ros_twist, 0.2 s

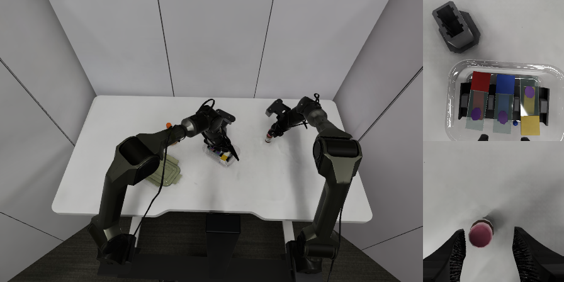R 466 -242 81, 25 31 -92, 80 -60 2, 39. L 359 -11 99, 17 -11 -98, -57 -82 0, 23. Camera -162 -14 910, 56 3 -83, 5 -100 0

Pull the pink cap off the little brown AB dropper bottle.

right_twist: {linear: {x: 0.004, y: 0.008, z: -0.022}, angular: {x: 0.00, y: 0.00, z: 0.00}}
right_gripper: {position: 0.040}
left_twist: {linear: {x: 0.000, y: 0.000, z: 0.000}, angular: {x: 0.00, y: 0.00, z: 0.00}}
left_gripper: {position: 0.022}
